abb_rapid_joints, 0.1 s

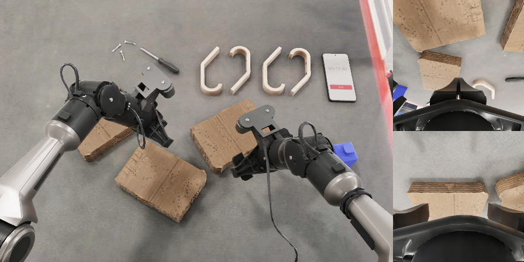R joints 21 95 -61 10 36 -17, 353 -140 121, 34 23 -91, -54 84 1, 86. L joints -22 111 -90 -21 54 34, 405 66 159, 27 -40 -88, 75 66 -7, 0. Camera 15 -15 868, 47 0 -88, 1 -100 0
T_ROB_R: MoveAbsJ [21.2,94.9,-60.9,9.8,35.9,-17.4], vmax, fine, tool0;
T_ROB_R: g_MoveTo 85.8;
T_ROB_L: MoveAbsJ [-22.3,110.5,-90.2,-20.6,53.9,34.0], vmax, fine, tool0;
T_ROB_L: g_MoveTo 0.0;

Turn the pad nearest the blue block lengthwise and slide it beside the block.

T_ROB_R: MoveAbsJ [20.4,96.5,-59.9,11.0,33.6,-19.4], vmax, fine, tool0;
T_ROB_L: MoveAbsJ [-23.1,116.7,-97.6,-21.7,55.3,35.8], vmax, fine, tool0;
